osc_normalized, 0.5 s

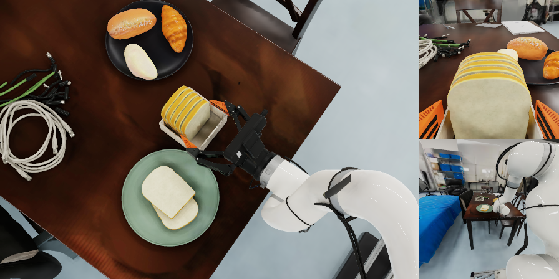R 825 -50 83, 98 -4 -17, -4 -100 0, 119. Camera 558 249 1429, 15 -20 -97, -81 -58 0

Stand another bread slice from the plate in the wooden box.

[-0.174, 0.019, 0.077, 0.003, 0.136, 0.001, -0.69]
